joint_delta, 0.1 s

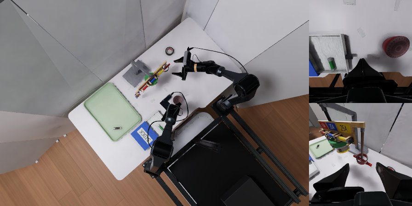R joints -5 90 -39 -74 -38 46, 384 -201 181, 68 57 -46, 64 -77 0, 75. L joints -58 114 -71 1 51 -62, 188 -6 61, 0 -1 -100, 3 -100 1, 0. Camera 179 144 1284, 10 -9 -99, -65 -76 0

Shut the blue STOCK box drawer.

R530552474561509449501 L506519541504443511500
